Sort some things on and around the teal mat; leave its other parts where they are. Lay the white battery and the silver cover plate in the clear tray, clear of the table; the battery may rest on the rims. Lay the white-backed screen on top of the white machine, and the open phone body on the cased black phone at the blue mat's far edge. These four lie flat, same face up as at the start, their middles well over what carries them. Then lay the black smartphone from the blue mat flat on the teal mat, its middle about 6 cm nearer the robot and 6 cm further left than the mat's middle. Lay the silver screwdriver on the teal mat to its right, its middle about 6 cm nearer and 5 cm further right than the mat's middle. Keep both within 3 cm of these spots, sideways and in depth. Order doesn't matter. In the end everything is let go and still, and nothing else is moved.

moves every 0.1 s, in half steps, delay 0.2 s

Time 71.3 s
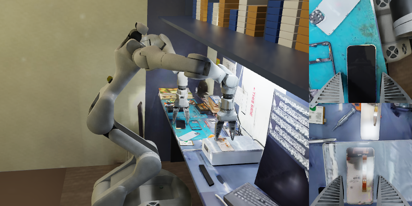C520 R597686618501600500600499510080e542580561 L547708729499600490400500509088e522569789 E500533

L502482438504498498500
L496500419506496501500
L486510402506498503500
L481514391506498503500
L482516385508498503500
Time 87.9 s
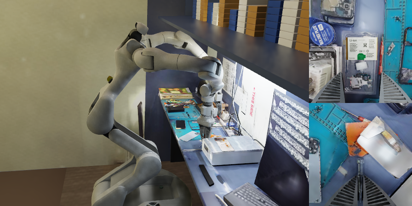C520 R578712660500600500573500432008e563588593 L606705743499600501401499485084e547561758 E500533

R495462511
R489454521
R478468550500496498493
R469482575
R452490593500494498493e521482575
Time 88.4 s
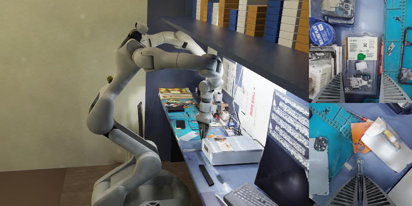C520 R574706665499600499573500432008e564585598 L606705743499600501401499486084e547561758 E500533

R441496602500492498493e519480591
R445496604500492496493
R445496600500494498493
R446496592500494500493
R450498583500494500493e497482590
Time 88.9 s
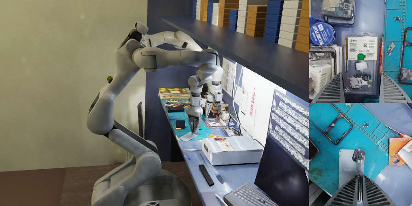C520 R560705689500600499576500435008e567583616 L606705743499600501401499486084e547561758 E500533

R460502568e494474580
R475502557500496496493
R486510535
R492518515
R498512504e498488518
